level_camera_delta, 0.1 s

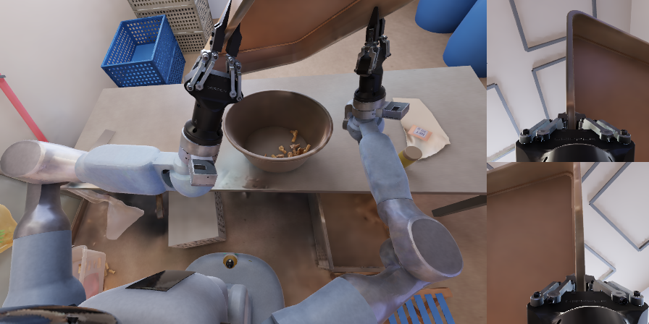R 242 255 451, -22 -93 31, 72 6 69, 12. L -30 137 284, 42 -81 41, 85 51 12, 11. Camera 1380, -11 89 44, 99 12 0

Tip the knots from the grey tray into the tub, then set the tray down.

R500502502499500501488 L498502501500499500489
